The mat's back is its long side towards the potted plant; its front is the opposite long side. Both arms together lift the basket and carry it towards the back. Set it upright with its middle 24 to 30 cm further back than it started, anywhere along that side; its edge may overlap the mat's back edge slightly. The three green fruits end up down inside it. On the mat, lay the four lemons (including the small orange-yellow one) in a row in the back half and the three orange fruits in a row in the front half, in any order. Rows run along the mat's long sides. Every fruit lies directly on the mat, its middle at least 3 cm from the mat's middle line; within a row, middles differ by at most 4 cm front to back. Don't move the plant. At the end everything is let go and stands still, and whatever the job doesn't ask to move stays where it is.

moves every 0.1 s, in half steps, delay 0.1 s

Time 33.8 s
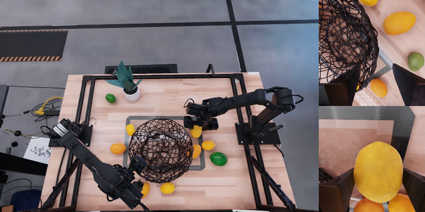C565 R547750326481597485598519500062 L471719267520596522434530431050

hold
hold
hold
R500500500500498500514
R500500500500498500514
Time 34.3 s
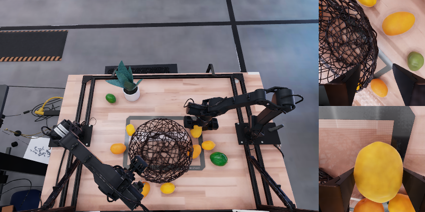C565 R547750326481597485598519500062 L471719267520596522433530432050

R503486503500502500512
R508472504
R504444507503496503500
R504424507506488506500
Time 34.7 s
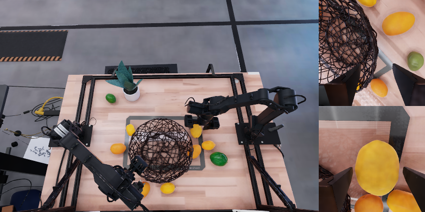C565 R547746327481597485598519499074 L471719267520596522433530432050

R484420501515466514475
R467426494523446518475
R454434487528438521485
R452440488528438521500
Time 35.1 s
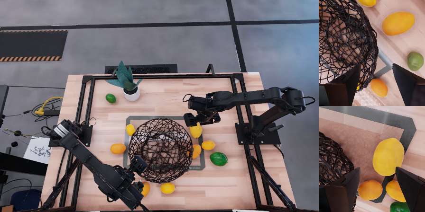C565 R543731327475596490592527527051 L471719267520596522433529432050

R451448486526444517500
R452448488524450515500
R463462491516468512500
R475472493511480507500
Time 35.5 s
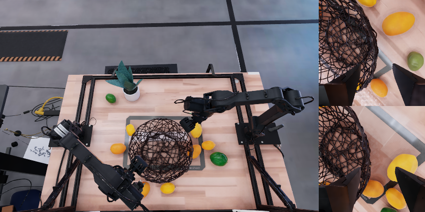C565 R534722325467594494574529560050 L471719267520596522433529432050

R489488497505492503500
R496496499
hold
hold
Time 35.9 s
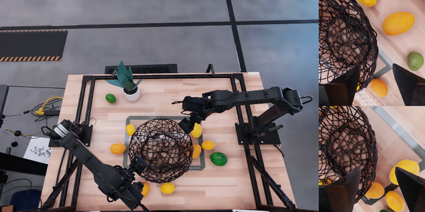C565 R531718324465593495567529568050 L471719267520596522433529432050

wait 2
R496514499 L505514503
R491526499 L508528506
R482554497 L514554512500502500500
R473570496 L520572517500504500500
R475562495 L517566513500502500500
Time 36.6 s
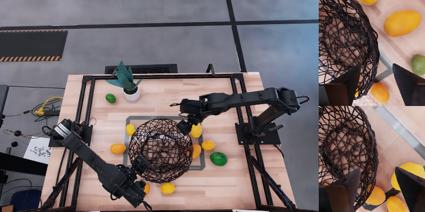C565 R528726324465593495567529568050 L473726269520596522433529432050

R482544497 L511546509499498498500
R491526499 L506526504
R496516499 L501514504
R497506499500500500460 L503506501500498500460
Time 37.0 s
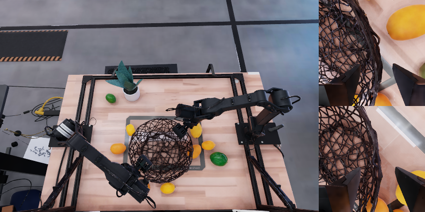C565 R525734323465593495567529568050 L475735271520596521433529432050

R500506500500500500460 L500504500503500501460
R502502499500500500463 L500502500500500500462
R502502499500500500482 L500500500500500500482
R502502499499498498489 L499500503500500500487
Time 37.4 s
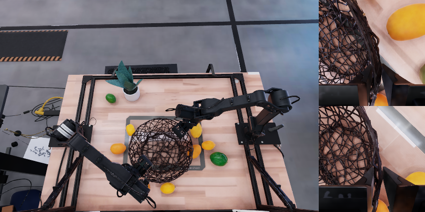C565 R524734323464593496568529568012 L475735271520596522433529432014

R502502499499498498489 L500500500500500500487
R500500500500500500489 L500500500500500500487
hold
hold
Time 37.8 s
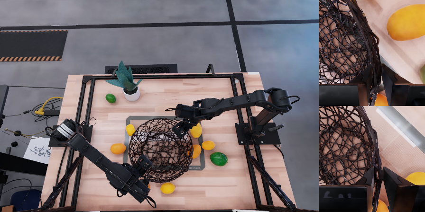C565 R524734323465593496568529568012 L475735271520596521433529432013

R502486499 L498486501
R500470500 L499470503
R500442506 L502442506
R502426512 L500424513
R505440547 L505440547
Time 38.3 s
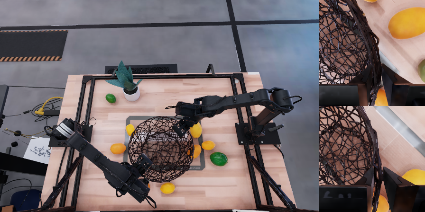C565 R525727324465594496568529568012 L475728271520596521433529432013

R506464578 L507464580
R510484598 L509484600
R510488602 L510490602502500499490
R514494603 L513496605
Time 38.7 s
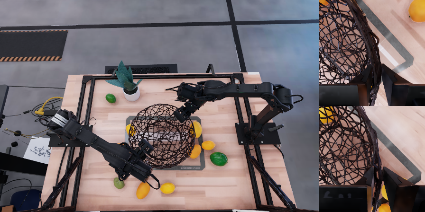C565 R526720339465593495568529567012 L476721287520596521433529432013

R516496602 L517498604
R524500600502500499490 L524498601
R529500598 L528498600
R539500595 L538498599502500499490
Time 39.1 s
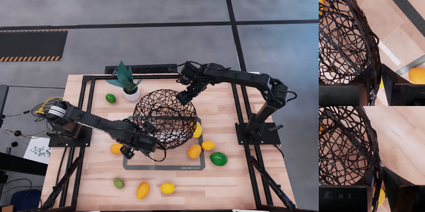C565 R530720360465593495568529567012 L480721307519596521433528432013

R544500593 L543498595
R550502591 L551500593
R551504589 L552502590
R551510587 L553508588501500497490
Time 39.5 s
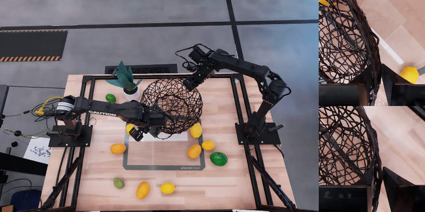C565 R539720378465593495568529567012 L489721326519596521432528432013

R550516585502500499490 L553512586
R535538556 L535536558
R515558529 L521556533
R504558507 L508558512
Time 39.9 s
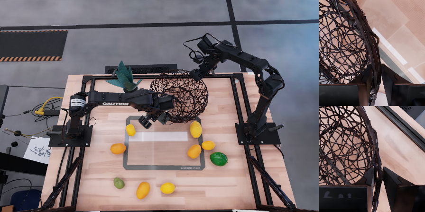C565 R547726392465593495568529567012 L497727340520596521432529432013

R503546503 L504544507
R499528503 L503526503
R498518501 L501516502
R499508498 L501504502
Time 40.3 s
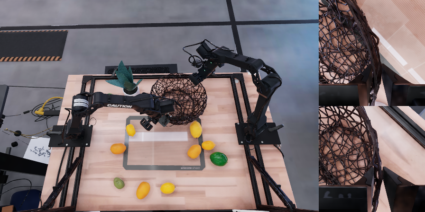C565 R548734393465594495568529567012 L498735340520596520432528432013

hold
hold
hold
R500500500500500500526 L501498502502500499526
R502500499500500500526 L501498502502500499526
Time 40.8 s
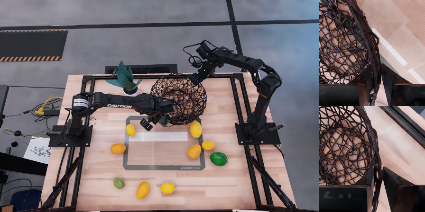C565 R548735393465593495568529567014 L498736340520596521432529432015

R500498500500500500521 L501498502500498500521
hold
R505484503 L499490496
R511474503 L494482496
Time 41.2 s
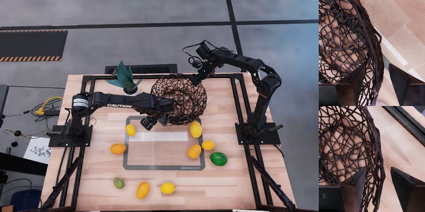C565 R548734392465593494568529568036 L498735341520596522433529432038

R522452497500506500500 L490456488500502500500
R526436490499510498500 L484434484
R529450447496508495540 L484422484
R531474406493506492540 L485422486
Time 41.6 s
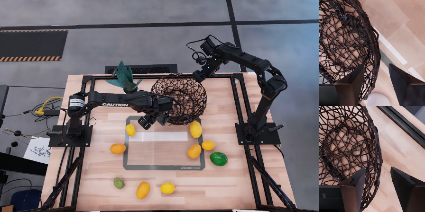C565 R552725390465594495570529565043 L496726339520596521432529432038

R529494375492504488530 L491442490
R528498371491504486510 L496464493
R527502369493502483500 L499486496
R529502367495498483500 L500494500
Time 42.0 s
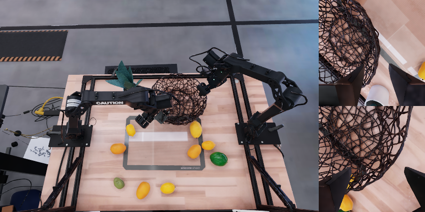C565 R557722366473596491574526562078 L494715337520596521433529432038

R529504367498492482500
R527506369498490480500
R526508372503482482500
R528512371505476484500
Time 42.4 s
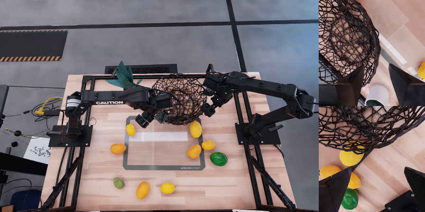C565 R563723340487599489573517566079 L494715337520596521433529432038

R526518372506468486500
R525524374508464487500
R524526377510460493500
R524528379511458494500
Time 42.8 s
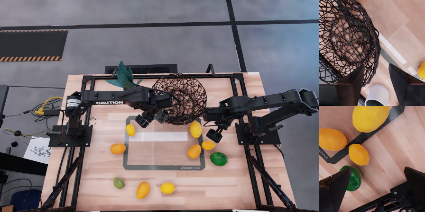C565 R568726318497600492560508580079 L494715337520596521433529432038

R522526390510460497500
R520524399508464498500
R513516429504476501500
R506510454503484501500
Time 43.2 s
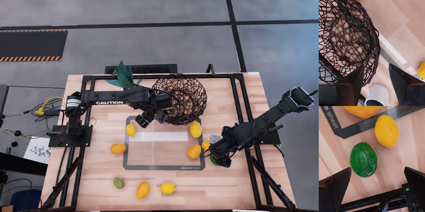C565 R572731294501600499533500595079 L494715337520596521433529432038

R501504483503494501500
R500500494
hold
hold
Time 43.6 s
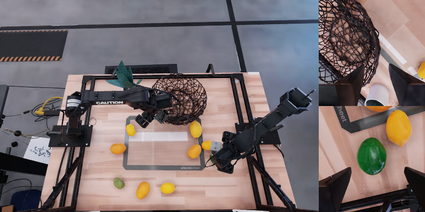C565 R573732290501600501528499596079 L494715337520596521433529432038

hold
R496514495500498500500
R494528487500494500500
R494558489
R498580492498496501500
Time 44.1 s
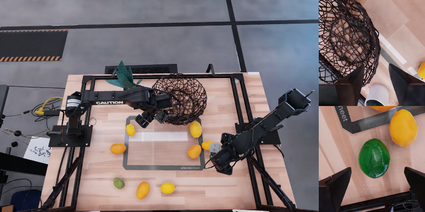C565 R572736288501600501526499596079 L494715337520596521433529432038

R499572498
R499550498
R500528500
R503518501
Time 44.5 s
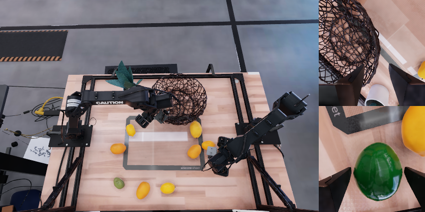C565 R572748288500600500525500597079 L494715337520596521433529432038

R500508500501500497460
R500504500501500497460
R500502500500498500460
R500500500500500500460
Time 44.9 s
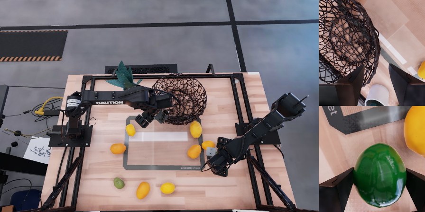C565 R572750288501600501525499597067 L494715337520596521433529432038

R502500499500500500460
R500502500500500500460
hold
hold
R503486501 L489504491498496501540
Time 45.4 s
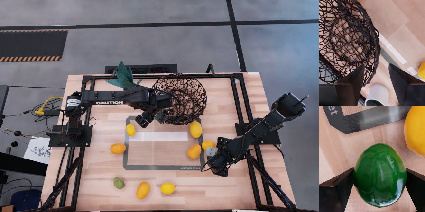C565 R572750288501600501525499597066 L494715337520596521433529432038

R503472501 L478510484496494499540
R490444509498504501490 L450524463492484501529
R481424519498506501490 L429532449485474500509
R456412546501516502490 L415538437480460502500
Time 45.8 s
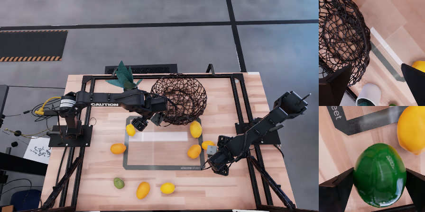C565 R572745289501600500526499597066 L490717334519596520436528428077

R439414566501522502490 L410538434476452504500
R429416580500522500490 L407538433477446505500
R427418580500518500490 L407540433475444508500
R426426583500514500490 L407540433478446509500
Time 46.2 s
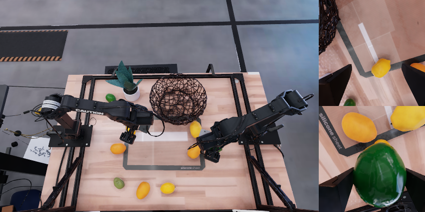C565 R559726302501600500540500592066 L469725320511599511467514407078

R424432583500512500490 L405542432480450511500
R419450589500508500490 L407538433487464513500
R415464596501506502490 L413536438489476512500
R422486605503506501490 L440526456494488508500
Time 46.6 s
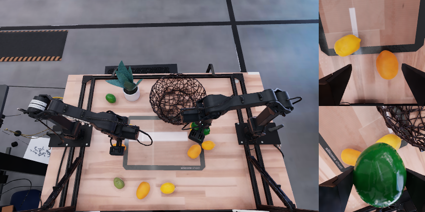C565 R542714319501600500547500588066 L450732307502600502496502400078

R430500611503506501490 L460518473497496505500
R454536611500506500490 L484506488
R472562608 L494502496
R488590592500502500490
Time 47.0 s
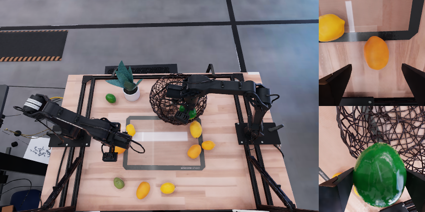C565 R531718341501600500550500586066 L443735302499600500499500400078

R493604578
R496604554
R496594535
R498566513
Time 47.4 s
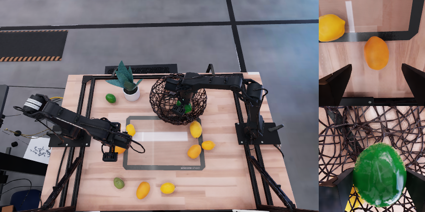C565 R529738355501600499551500586066 L443735302499600500499500400078

R501548504
R498526501
R498516501
R500506500
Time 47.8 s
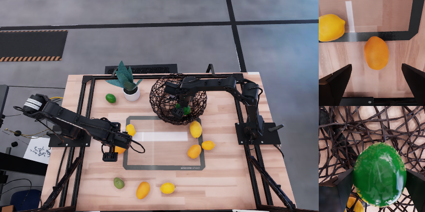C565 R529747356501600499551500586066 L443735302499600500499500400078

hold
hold
hold
R499500498500498500514 L499516498500494500500
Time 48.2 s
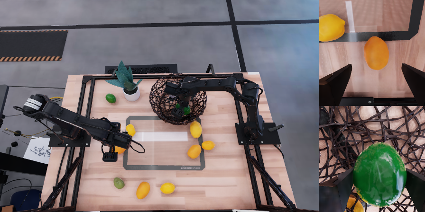C565 R529747356500600499551500586066 L443735302499600500499500400078

R500500500500500500514 L499530496500490500500
R502486499499500498512 L497558497500482500500
R502468499 L499578498498476501500
R500428500 L500570500498484501500
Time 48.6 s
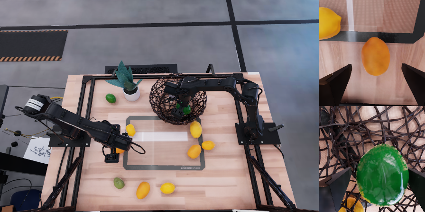C565 R529745356501600499550500586078 L443743301499600500508500400078

R499396498 L500550500
R499380498 L500528500
R502380499 L500518500
R502414499 L500508500500500500460
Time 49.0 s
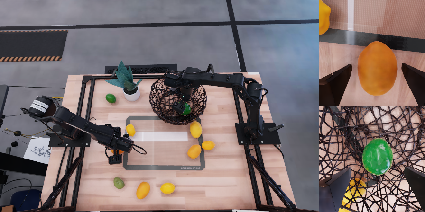C565 R529726356501600499550500586078 L443752301500600500513500401078

R501442497 L500504500500500500460
R501476497 L500502500500500500460
R500492500 L498502501500500500460
L498502501500500500460
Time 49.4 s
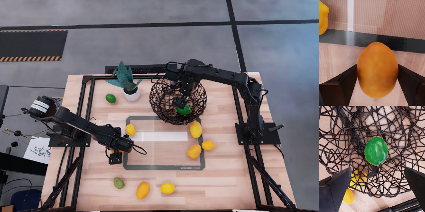C565 R529716356501600499550500586078 L443752301500600500513500401057

L498502501501500502460
hold
hold
hold
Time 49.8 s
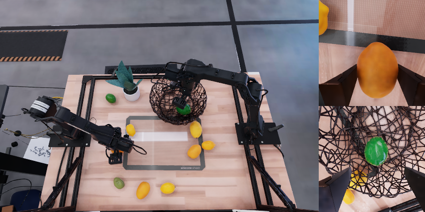C565 R529716356501600499550500586078 L443752301499600500513500401056

hold
R509502489502498499495 L498486501
R514506477502496499495 L498470501
R532520448503490497500 L513452496499490498490
R544528427505484496500 L527444493499482498490
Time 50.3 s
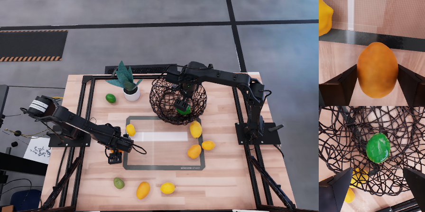C565 R531717354501600499549500587074 L443750301499600500513500401056

R557530404509478495500 L560460485499460498490
R563528394511474494500 L584480479498444501490
R566528391513470494500 L578510481498450501490
R566526393513466496500 L558530485500466500490
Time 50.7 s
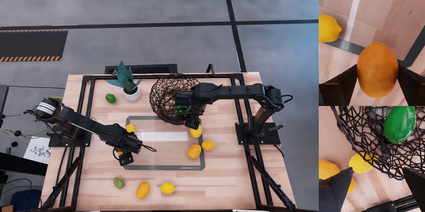C565 R541722336504600505536493593074 L453742298500600500537500407056

R565530395512460498500 L529540493500486500490
R563536396512458498500 L511538496
R555542409510460499500 L500528500
R546546420509462501500 L500518500
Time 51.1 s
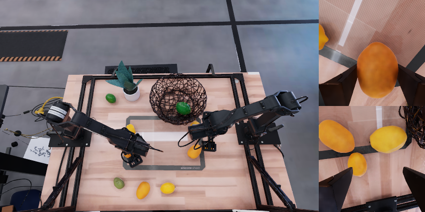C565 R554727315503599515509484598074 L461749296500600500550500413056

R532534448505474503500 L500506500
R521522466503482501500
R508508487500494500500
R503502495
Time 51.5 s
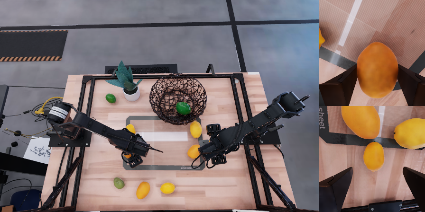C565 R561734303499598520490480598074 L461751296499600500550500413056

hold
hold
hold
R499516503 L500500500500500500514
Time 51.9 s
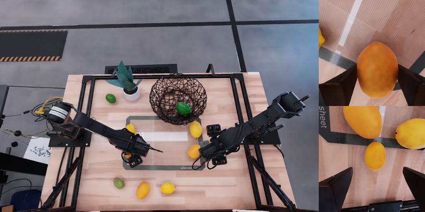C565 R562734303499598520489480597074 L460752297499600500550500413056

R497530505500502500500 L502498499500500500514
R497558511500506500500 L502488499500500500512
R496578514500508500500 L500480500
R499570515500506500500 L498454501
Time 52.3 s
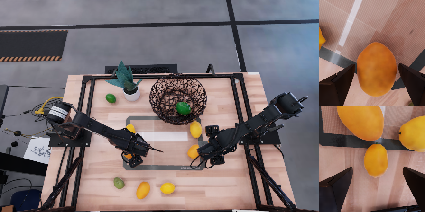C565 R561742304499598520491480598074 L461750296500600500550500413069

R499550511500504500500 L498432501
R499528504 L500418500
R501516502 L501420502
R500508500500502500460 L500442500
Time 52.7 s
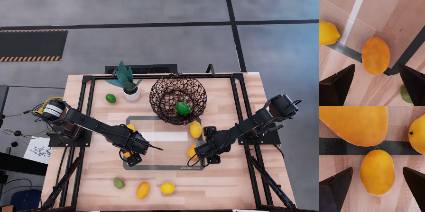C565 R561751306500598520494480598074 L461737296499600500550500413069

R501506502500500500460 L500462500
R501502502500500500460 L500484500
R503502501501500497460 L500494500
R500500500500500500460
